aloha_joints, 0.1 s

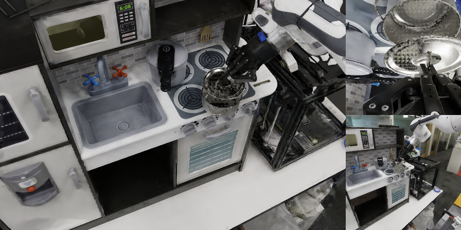R joints 15 9 -25 -101 51 104 -109, 629 84 646, 12 69 -71, -99 15 -3, 5. Camera 58 501 1399, 55 -25 -80, -41 -91 0
[0.265, 0.165, -0.441, -1.770, 0.886, 1.811, -1.907, 0.06]

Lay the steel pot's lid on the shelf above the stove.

[0.261, 0.185, -0.443, -1.726, 0.853, 1.765, -1.865, 0.00]
